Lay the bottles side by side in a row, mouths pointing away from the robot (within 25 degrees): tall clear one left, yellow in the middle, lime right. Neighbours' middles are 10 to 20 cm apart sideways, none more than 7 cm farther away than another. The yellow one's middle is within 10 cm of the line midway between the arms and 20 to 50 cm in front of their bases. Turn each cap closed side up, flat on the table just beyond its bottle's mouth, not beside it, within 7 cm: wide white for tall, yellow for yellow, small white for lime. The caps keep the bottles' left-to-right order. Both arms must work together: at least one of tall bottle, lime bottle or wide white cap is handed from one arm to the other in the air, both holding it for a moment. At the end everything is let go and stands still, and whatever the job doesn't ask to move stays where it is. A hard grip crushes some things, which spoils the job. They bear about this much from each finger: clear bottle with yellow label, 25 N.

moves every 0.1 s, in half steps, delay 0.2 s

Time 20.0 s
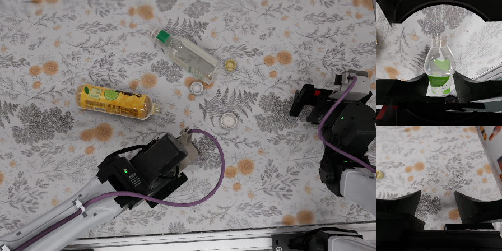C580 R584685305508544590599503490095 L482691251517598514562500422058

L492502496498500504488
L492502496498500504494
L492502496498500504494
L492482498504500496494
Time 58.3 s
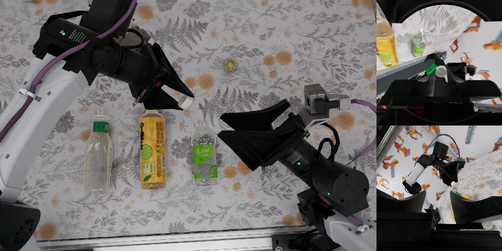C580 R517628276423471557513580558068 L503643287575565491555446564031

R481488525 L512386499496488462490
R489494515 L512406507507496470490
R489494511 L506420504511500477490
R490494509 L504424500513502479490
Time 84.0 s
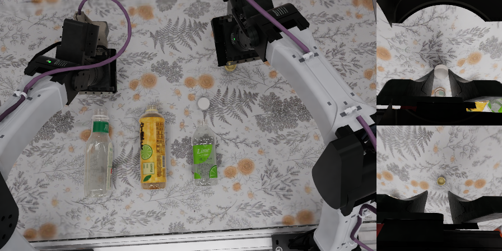C580 R530676325485592537597506522057 L453690311507592540600494496040

R503538516502502492500 L484520461483504515490
R502526508500502494500 L486520461483504513490
R502510504 L488520463483504511490
L488518467486502509490
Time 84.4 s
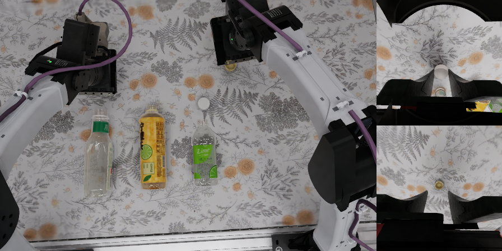C580 R531681327489592538598502522057 L452691310505592539600497496040

R500496502 L491512476490502507490
R498496500 L495506484494500504490
R498496500 L498504490
L498502494
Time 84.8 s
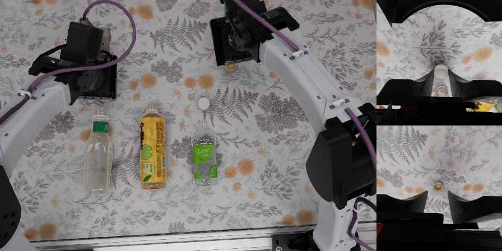C580 R531681328490592539598501522057 L451692307502594534600500495040

R498496500
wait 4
R498512500496500500500 L500502498498500500523
R498526500494500498500 L500500500500500500523
R500540500490500498500 L500476508506500496521
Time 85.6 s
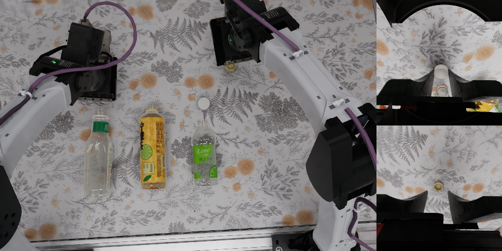C580 R531681328490592539598501522057 L451693306501595533600501494040

R500550498488500495500 L499452516512500495500
R500544498490500498500 L503412524525500489500
R500534498492500498500 L506368532535502482500
R500524500494500498500 L524338507548504458500
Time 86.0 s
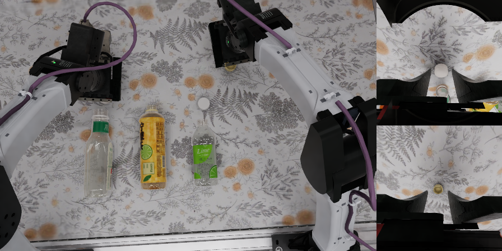C580 R531688328492593535598500522057 L451692306501594533600501494061

R498520500494500498500 L537330482555506435500
R498514500 L550348456556508417500
R500508498 L566354459561510405500
R500504496 L580356464563514399500
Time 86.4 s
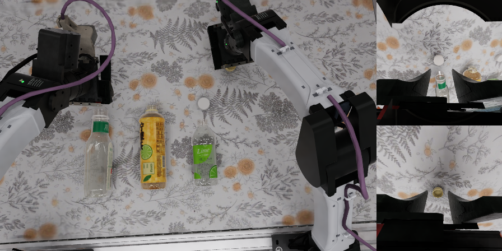C580 R531691328493594533598500522057 L452675301516587548599486493061

R502502494 L586348464565516395500
R502504494 L586332464567518395500
R502504492 L582320460571518393500
R502504494 L576314456571518397500
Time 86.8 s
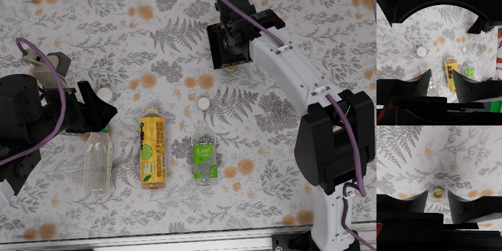C580 R531692328493594533598500522057 L459664289548562562585449486061

R502504496 L568312451571518401500
L560312451569516409505
L555316447568516415505
L543326446564516429500
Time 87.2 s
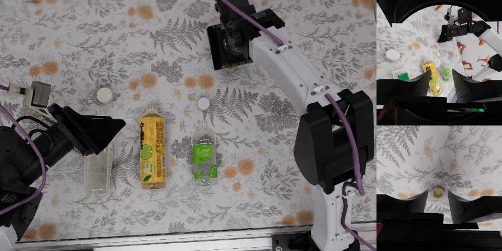C580 R531692327493595531598500522057 L469651280568517572552419471063

L528342453559510439500
L512374469546506456500
L501404480536502470500
L495424488527500479500
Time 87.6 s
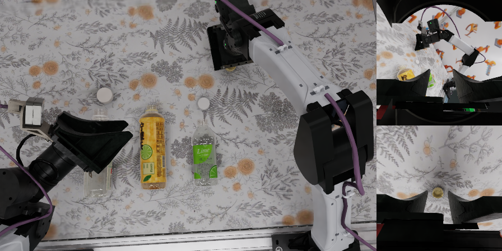C580 R531692327493595531598500522057 L476638274573488568529416455066

L495440490523500485500
L496452492519500489500
L496458492516500491500
L496464494514498493500
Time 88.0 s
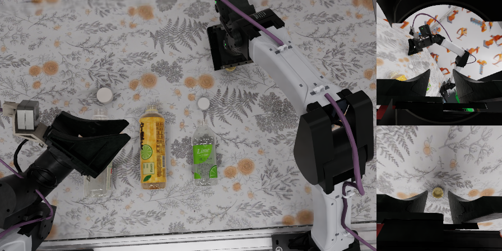C580 R531692327493595531598500522057 L476633273572479566522417449066

L498470494512498495500
L498478494510500496500
L500484496508500496500
L500488496
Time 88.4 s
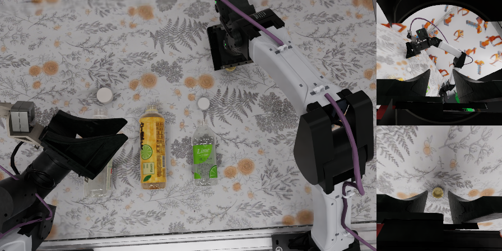C580 R531692327493595531598500522057 L475629273571473566520419445066

L500496498
hold
hold
L500504500
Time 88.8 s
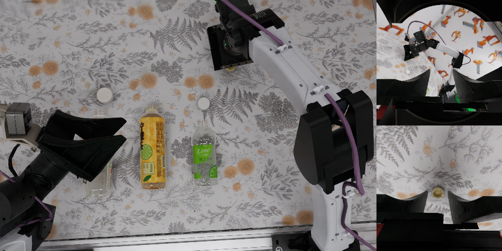C580 R531692327493595531598500522057 L475627272570470565519420443066

L500504500
L500504500
L500504500
L500504500
L500504500
L500504500
R500500500500500502460
R500500500500500502460
R498500500500500500460
R496500500500500500472
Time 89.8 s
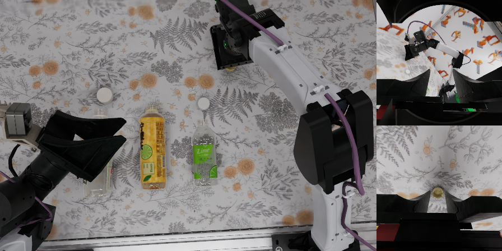C580 R531692327493595531598500522029 L475628272570470565519420443066

R498500500500500500472
R500500500500500500472
R500482500504500502490
R500466500508500504490
R494432496507502510490
R487400489509504516490
R466362464492512532490
R443332441478520547490
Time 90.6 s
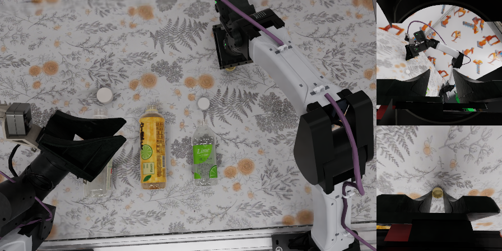C580 R531691327493595531598500521029 L475628272570470565519420443066

R424324418457528560490
R417336392439532567490
R416354370424534570490
R419372360412534570490
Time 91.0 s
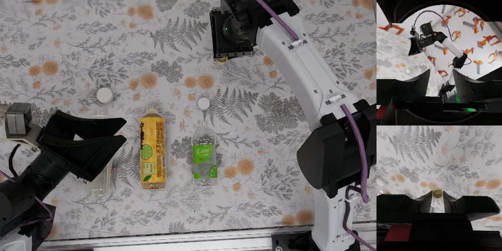C580 R520669323472593524596526510029 L475628272570471565519420443066

R421382358406534569490
R416374368406534571490
R414362376410534574490
R412346376412534574490
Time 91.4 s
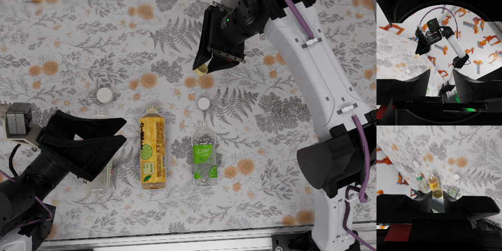C580 R509656309449586500585551485029 L475628272570471565519420443066

R415336388424532572490 L515492513
R415334404436530571490 L531486528
R430356426453522562490 L542480540
R446378449463516552490 L541474554
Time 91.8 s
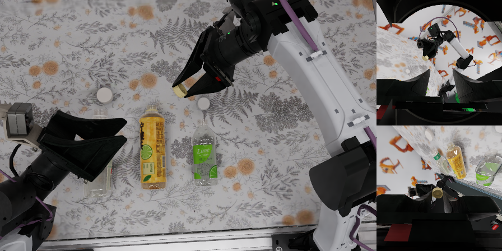C580 R496641291423560480559557443029 L477628272571472564518419444066

R469408474478510539490 L526476543504494502500
R485432483489504527490 L513482531506494502500
R495444486495500520490 L503486520506494502500
R499450480499498516490 L503486518506496502500
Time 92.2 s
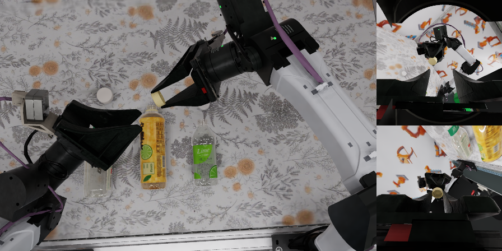C580 R490633287413545480545555430029 L482627276572472564517418445066

R503456476499496514490 L503486516508496502500
R503458474501494512490 L503484516508496502500
R503462476502494510490 L503486512506496500500
R503472484502496506490 L502494508
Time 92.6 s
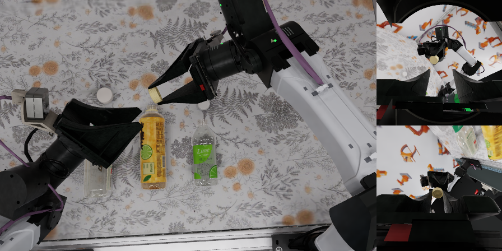C580 R489630287411540480542556428029 L482626278571472565519419445066

R500488490 L502500504
hold
R500506500 L500496500
R500506500 L500494498
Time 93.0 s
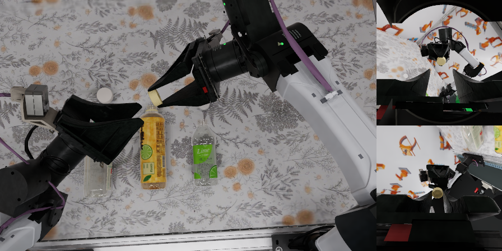C580 R490625285410537479541559430029 L482626279570472565520419444066

R500506500 L500494498
R500506500 L500496498
R502506500 L500496498
R500506500 L500496498
R500506500 L500496498
R502506500 L498496498
R502506500 L500496498
R502506502 L511492511
R500504502 L525486521
R500504502 L531486530
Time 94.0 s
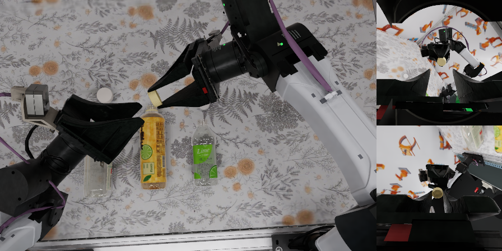C580 R490626285410538478541558430029 L483625279570472565519419444066

R500504502 L530494532
R500504502 L523504527
R500504502 L519508525496498504500
R500504502 L511514519496498506500
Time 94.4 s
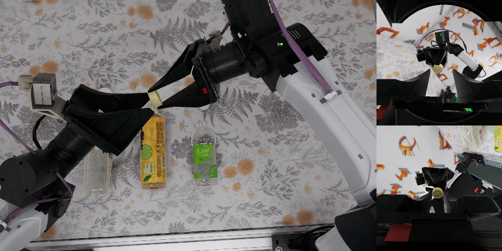C580 R490626285410538478541558429029 L488620283571468563517421442066

R500504504 L505518514494498506500
L504522510494498506500
L504522508492500504500
L504522508492500504500
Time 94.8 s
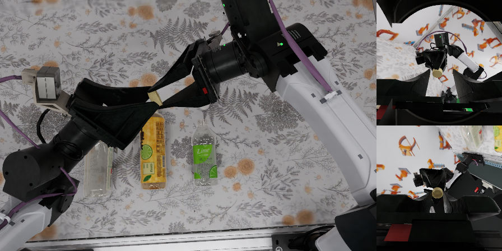C580 R490626285410538478541558429029 L489620284570468564518421441066

L502520506492500504500
L502516506494500504500
L502510504
L500506502
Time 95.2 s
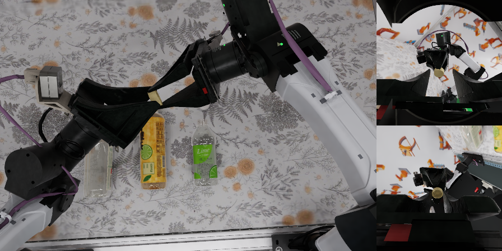C580 R490626285410538478541558429029 L489622285571470564519420443066

hold
hold
hold
hold
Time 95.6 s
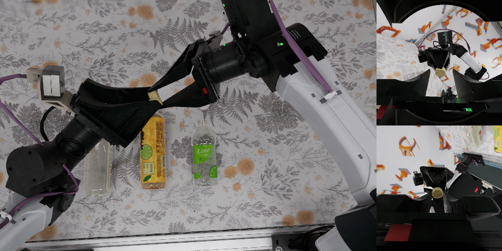C580 R490626285410538479541558429029 L489622285571472565519419444066

L500500500502500500460
L500500500500500500460
L500500500500500500460
L500496498502500500470
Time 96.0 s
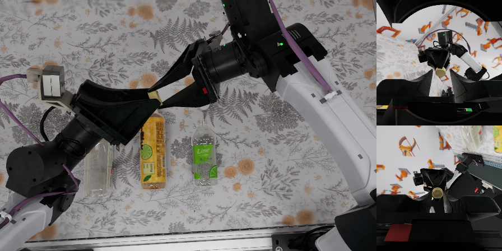C580 R490626285410538478541558429029 L489623285571472565519420444040

L500498498502500500471
L500498498502500500471
hold
hold
